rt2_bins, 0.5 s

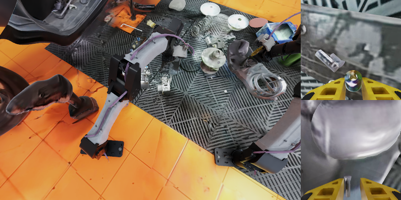R 546 -473 39, 43 30 -85, 78 -60 18, 18. L 534 1 22, 39 -19 -90, -92 -2 -39, 17. Camera 75 68 565, 30 5 -95, 7 -100 -3

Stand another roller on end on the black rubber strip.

0 131 128 154 124 117 128 209 139 138 169 104 114 147 255
